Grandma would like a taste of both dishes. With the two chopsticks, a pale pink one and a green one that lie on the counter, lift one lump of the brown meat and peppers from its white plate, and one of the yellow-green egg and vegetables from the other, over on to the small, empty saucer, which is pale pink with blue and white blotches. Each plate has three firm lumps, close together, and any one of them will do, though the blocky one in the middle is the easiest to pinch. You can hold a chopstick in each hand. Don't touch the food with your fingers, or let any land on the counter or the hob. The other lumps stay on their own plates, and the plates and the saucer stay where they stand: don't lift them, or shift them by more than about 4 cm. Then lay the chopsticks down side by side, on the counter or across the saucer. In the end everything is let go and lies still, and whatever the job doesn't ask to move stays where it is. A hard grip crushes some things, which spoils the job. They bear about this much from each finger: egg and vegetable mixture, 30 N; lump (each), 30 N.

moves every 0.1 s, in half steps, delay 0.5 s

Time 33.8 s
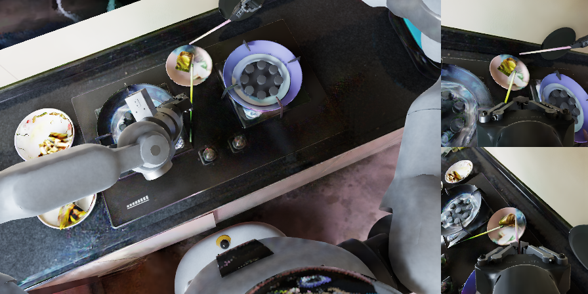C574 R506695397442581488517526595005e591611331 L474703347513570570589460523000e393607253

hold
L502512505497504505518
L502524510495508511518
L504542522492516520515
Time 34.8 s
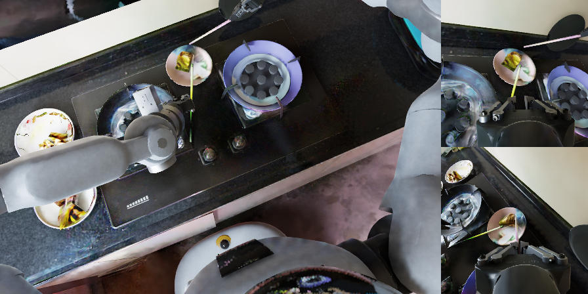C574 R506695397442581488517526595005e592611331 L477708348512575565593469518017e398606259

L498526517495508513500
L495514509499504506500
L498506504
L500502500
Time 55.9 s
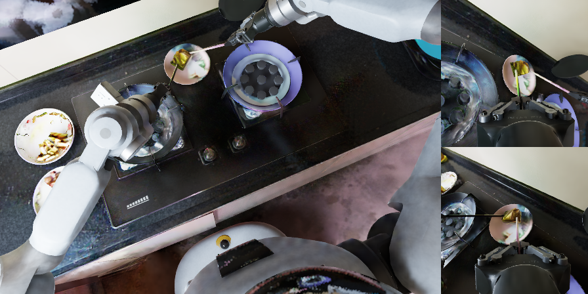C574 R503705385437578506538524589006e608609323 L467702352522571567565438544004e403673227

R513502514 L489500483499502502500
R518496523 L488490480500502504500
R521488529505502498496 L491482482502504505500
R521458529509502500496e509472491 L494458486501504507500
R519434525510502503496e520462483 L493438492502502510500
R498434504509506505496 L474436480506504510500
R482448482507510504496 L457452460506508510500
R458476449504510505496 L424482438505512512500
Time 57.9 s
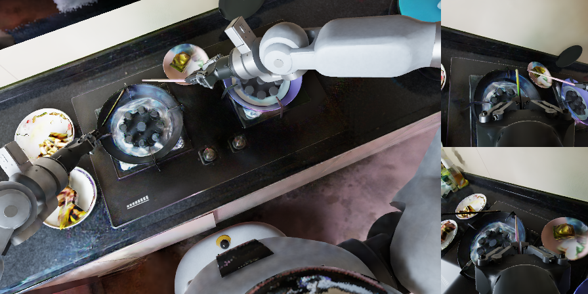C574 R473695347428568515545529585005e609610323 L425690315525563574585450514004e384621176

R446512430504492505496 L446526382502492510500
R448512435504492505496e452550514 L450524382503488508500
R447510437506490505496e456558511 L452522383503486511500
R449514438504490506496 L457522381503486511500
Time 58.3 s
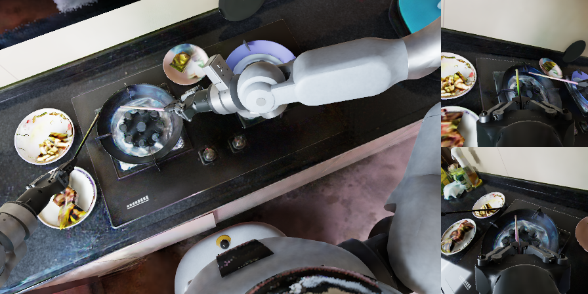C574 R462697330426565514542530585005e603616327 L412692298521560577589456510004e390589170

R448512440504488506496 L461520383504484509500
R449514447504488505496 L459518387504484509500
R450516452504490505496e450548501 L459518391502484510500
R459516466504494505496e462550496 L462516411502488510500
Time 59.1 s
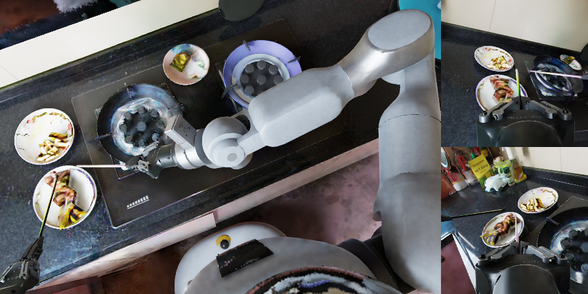C574 R438701293418558497520532593005e580632332 L395699251501554584592467520004e400569171

R496506529504506500496e504510497 L491502491e505502489
R498506530504506500496 L490502497e505502489
R500506531504506500496 L488502496
R499504533504506500496 L490502497
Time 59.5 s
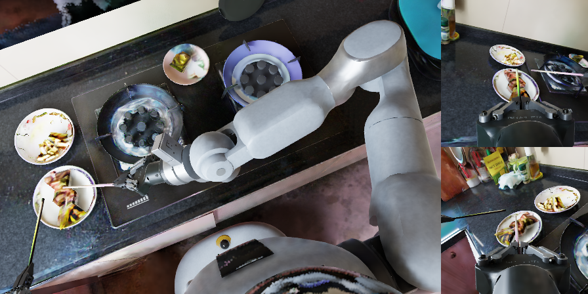C574 R433702284418556493514533593005e574638332 L392701240496553585592469524004e402570166

R499504533505506498496 L491502495
R499502524504504500496 L495500497
R498500513 L496500498
R501502507
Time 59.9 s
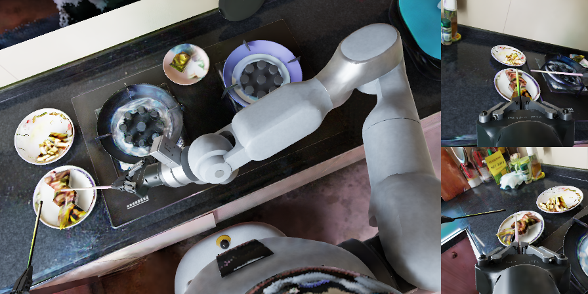C574 R433702284417556492514533593005e573639331 L391701239495552585592470524004e402570165

R500502504
hold
hold
hold
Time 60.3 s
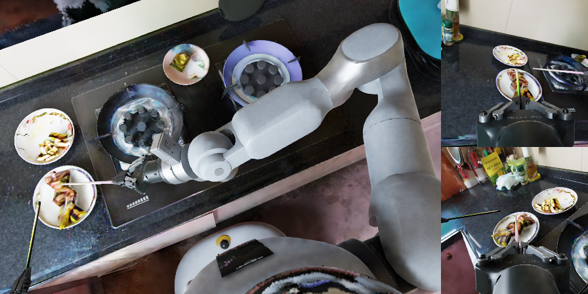C574 R433703287417556495516531594005e573639331 L391701239494553585592470524004e402570165

hold
R499508497504502497496 L499506497499498493500
R496514494509504496496 L500512496497498487500
R493524483507502495496 L497524496497498485500e504522471
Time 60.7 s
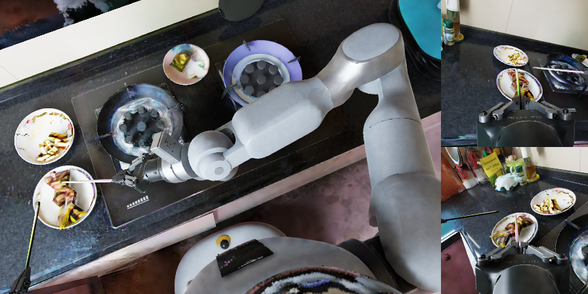C574 R433703288417556496516531594005e573639331 L390701239494553585592471525004e402570164

R492532480505502494496 L496532498496498482500e499532466
R494540490503502495496 L496538500498498486500
R496542494500500496496 L495540502499500493500
R500544500497500496496e501532489 L497544501497500496500
R498542499497500496496e502536487 L496542500497500496500
R496534495 L500532504e492530489
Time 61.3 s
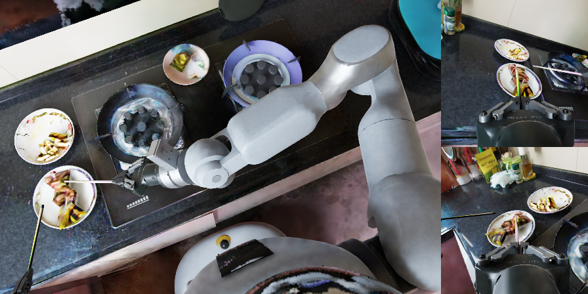C574 R432706288419559501520526595005e570641331 L391705238498555583589462527004e402573162

R490522493 L503522508e499524484
R488510485 L509510514
R489504483 L514504516
R487500482 L516500517
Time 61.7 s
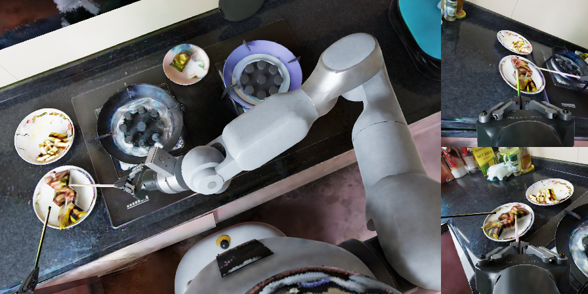C574 R431715287421561501521525595005e567645330 L390713238501557582586458528004e399580161

R488500485 L513498518
R492498489 L510500512e505502489
R496498494e502510496 L506500505e505502489
R498498495e505510496 L505498503
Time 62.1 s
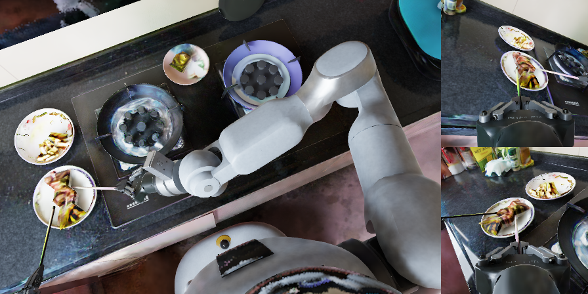C574 R430719285421562501521525595005e565649329 L391717240501557582586458529004e398584159

R498498495 L505498503
R500498496 L505498503
R500498496 L504498505
R500498496 L504498505
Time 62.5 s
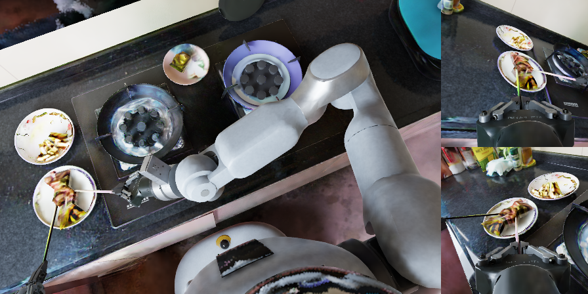C574 R428719284421562502522525595005e563650328 L392717242501557582586458529004e398585158

R500498496 L504498502
R500498496
R498498495
R498498495
R500498496
R500498496
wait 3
R499484497 L502484501
R499468497 L504468502
R499448497503500504496 L505450503503500504500
R501438498504500506496e515496501 L506442501504500505500
R502448496e516502499 L507452499
R501462498 L506464501502500501500
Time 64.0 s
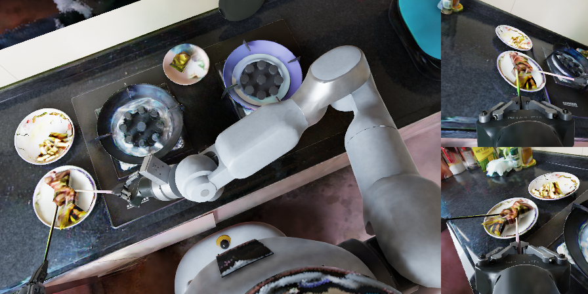C574 R428718283422562501521525594005e564650328 L392716242501557582586457529004e399583157

R501480498 L506484501e519490485
R500490500 L505494503e509502487
hold
hold
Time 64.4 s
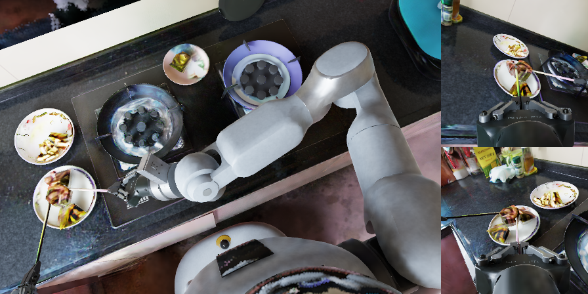C574 R428708283420560502521524595005e565649329 L392706242499556583587459528004e405577155

hold
hold
R504492502501500503496 L505494503502502501500
R507484504 L508486506
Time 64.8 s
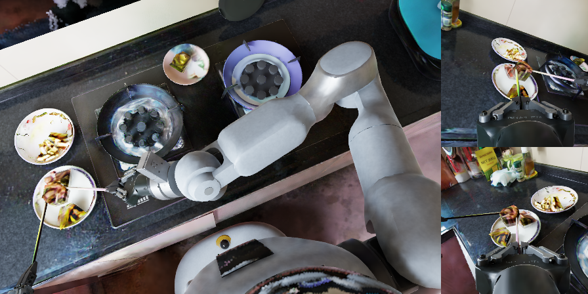C574 R429706283420560502521524595005e566649329 L393703242499555583587459528004e408575153

R516470513504500505496 L517472515503502504500
R521460520504502505496 L523462525504502506500
R536464543504504505496 L536466548503504504500
R549472561e585488496 L547474567e505500496
R559486578502504501496e599490488 L556484583501506498500e487516500
R559496582498508499496 L557490590501506498500
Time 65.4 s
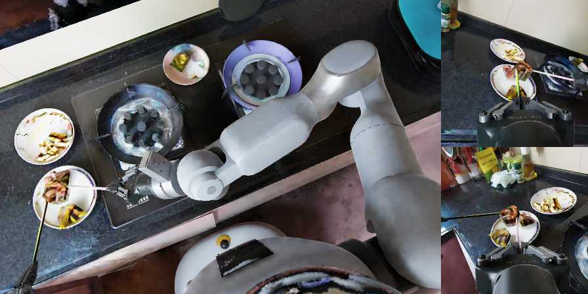C574 R430704284419559503521524595005e568648329 L394701243499555584588460527004e409574153

R562502586498508499496 L558496593501508498500
R561500587498508499496 L558494593501508498500
R562500586501508498496e583488470 L560494594502508496500
R561500587501506498496e577492468 L561492592502506496500e448554532
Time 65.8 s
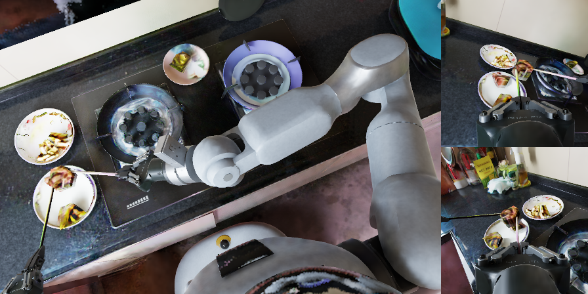C574 R438697293418557505521522595005e580644329 L400696253499554584589462525004e410572152

R564504585498506499496 L563494588501506498500e446558535
R566506586498508499496 L568494587501508498500
R570504583499508497496 L571494586502508496500
R570502583499508497496 L569492585502508496500
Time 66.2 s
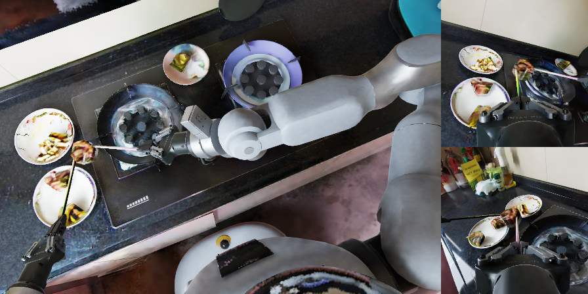C574 R450697308419557508526523594005e598640325 L411696270503555583590462522004e404580154

R573502580499508497496e556486461 L572492584502508496500
R574502579501508498496e554490460 L572492582502506496500
R576502575498508499496 L573494580500506496500
R578504571498508499496 L573494578499506497500
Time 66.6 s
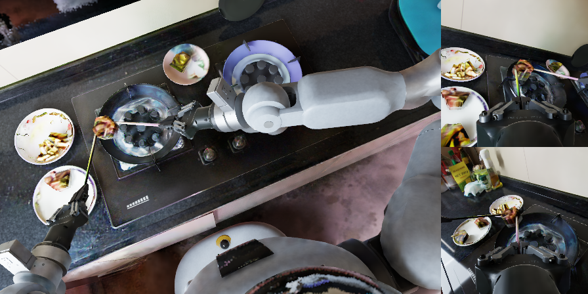C574 R462697324419558510529524593005e612636319 L422696288506556583590462519004e393593161

R580502568498506499496 L572494575501506498500
R581502566498506499496 L574494574502506496500
R583502565499506497496 L575496572500506496500e509620583
R583502563499508497496 L576496571499506497500e521620587
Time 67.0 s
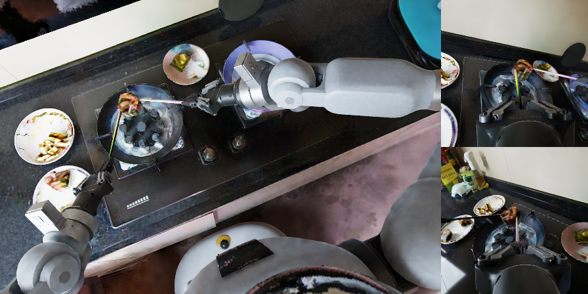C574 R479697341421559514534524591005e624632311 L437696306511556582591460515004e384617173

R580502559498506499496 L574498567500504496500
R579504556498506499496 L570500565499504497500
R568502551498506499496 L562500559499504497500
R560502544 L555502551499504497500
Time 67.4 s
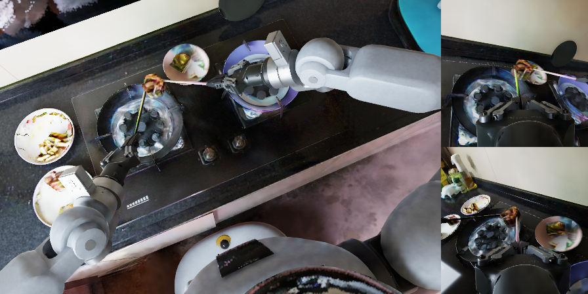C574 R494696354422560517537524590005e632628304 L452695320515557581591460511005e383638190

R547502535498504499496 L543506538
R537502528 L535504532498504499500e526536541
R527502518 L525506522e520528526
R520502513 L519506516
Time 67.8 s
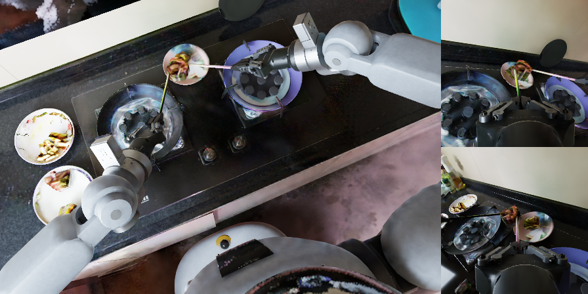C574 R510696365423561520541524588005e637625299 L466694333518556581591459508005e387656207

R511502505 L511508505
R504500502 L506506501
L503506499
L503506499
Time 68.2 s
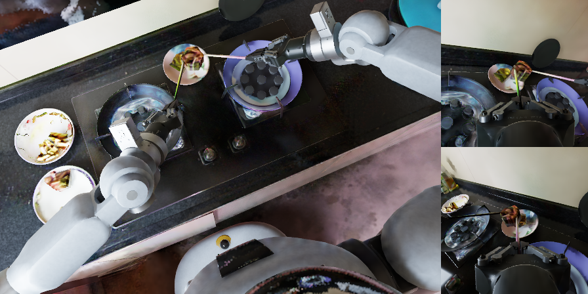C574 R517697370423561521543524587005e638624297 L472694339520556580591459506005e392662216

L503508499
L503508499
L504506497
L504504497
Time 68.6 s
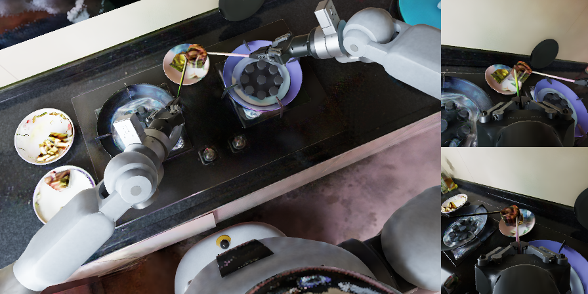C574 R519697371424561520543525587005e638624296 L474694341520556580591459506005e393664218

L503502499
hold
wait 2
R499502502495502497496 L500502500496500495500
R498504504490502493496 L499504502491500491500
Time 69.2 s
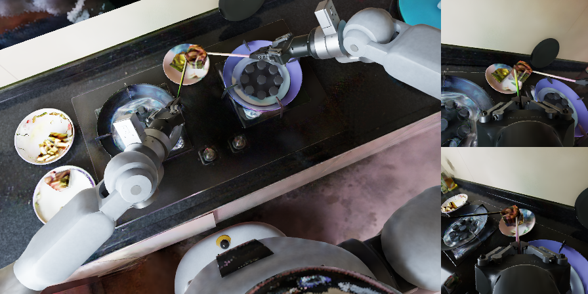C574 R519697371423561520543525587005e638624296 L474695341520557580591459507005e393664218

R492516507489500490496 L493514510491500491500
R491526509489500490496 L488526514488500492500
R491538504488500492496 L487538511490498493500
R491542504489500495496 L486538513494498495500
R492538503493498496496 L487536507495498497500
R491534500495500497496 L487530507495498497500
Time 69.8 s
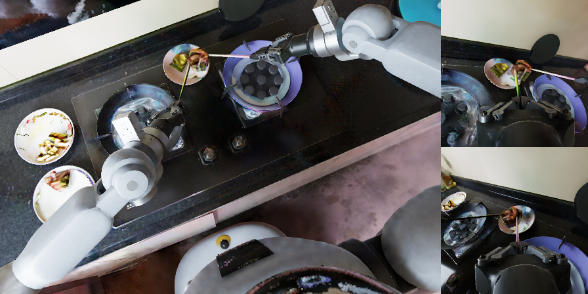C574 R519698372426565518545527585005e637624298 L475697341524560577589454508005e393664218

R491526500 L487520507e507512495
R491522500 L487516507e506512492
R496516498e492492512 L492510503
R499510497e494490508 L495504502
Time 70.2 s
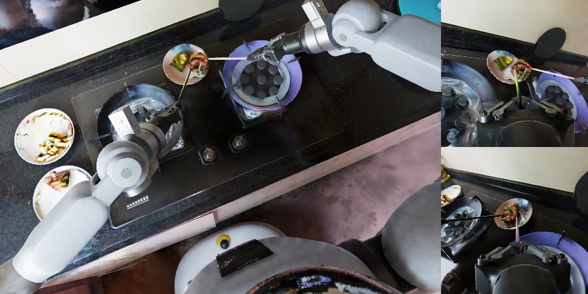C574 R518704373429569514546530584005e633626303 L473704342526563573587451511005e394664219

R502506496
R499506497
R499506497
R499506497
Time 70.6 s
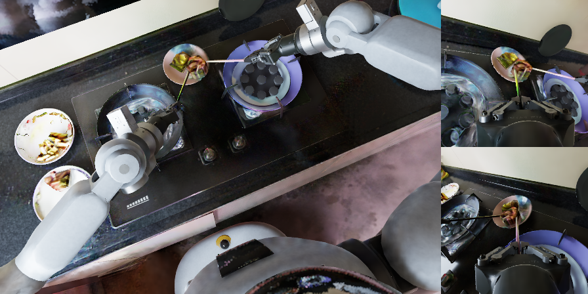C574 R516708374429569513546531583005e631627305 L472708343527564572586451512005e394666218

R502504496
R502504496
R501504498
hold
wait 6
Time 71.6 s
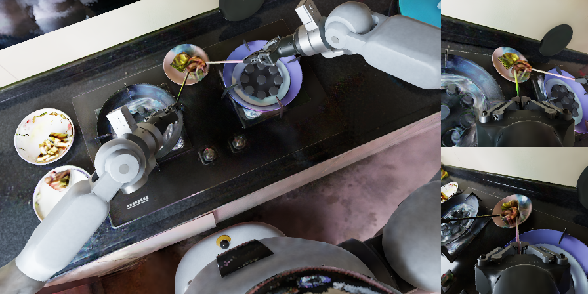C574 R516709374430570513546531583005e631626306 L471708343527564572586451512005e394666217

R506500505 L492500494
R514500512 L486500488
R521492515505500503496 L487492482504500505500
R528484519511502505496 L489486478510500507500
R533472510520502513496 L493476474517502515500
R530464499529500517496 L496472469523504521500
R511480456526492515496 L499482459524516519500
R490496419519484512496 L492502449519528516500
R471512386513476509496 L477518448514534516500
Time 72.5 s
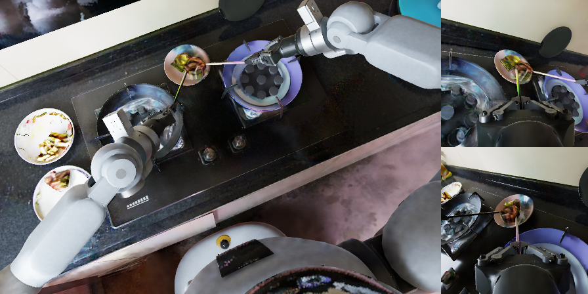C574 R517708373428568512544532584005e632626305 L470706342526562574587451510004e393664214

R464516374512472506496 L475524449514536516500e477444430
R458520366512470506496 L468530452512536515500e485448438
R458518368512470508496 L468530452512536515500
R457520370512470508496e502526492 L464526457514534516500
